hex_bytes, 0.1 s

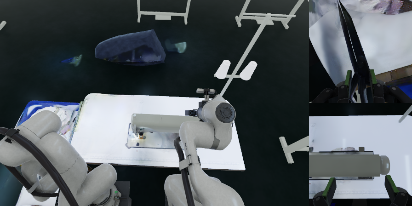R 247 798 450, 0 87 49, 100 1 0, 90. L -568 1262 153, -2 97 -23, -95 5 30, 37. Camera 1197, 2 84 54, 100 -2 0

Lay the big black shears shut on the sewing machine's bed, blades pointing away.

80080080080080080001082082A7998017EA80AFF5
